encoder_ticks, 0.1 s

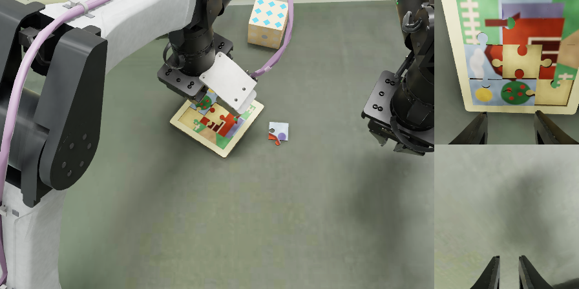R joints 3 86 64 -68 0 32, 248 -214 125, 0 1 -100, -48 -88 0, 14. L joints -26 124 93 -57 0 97, 376 43 40, 4 -1 -100, -84 55 -4, 36. Camera -18 -13 718, 40 4 -92, 2 -100 -3
2087,3022,2774,1271,2046,2412,14,1748,3462,3110,1405,2044,3149,36

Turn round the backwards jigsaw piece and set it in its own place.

2087,3022,2774,1271,2046,2412,14,1694,3435,3069,1431,2043,3109,29
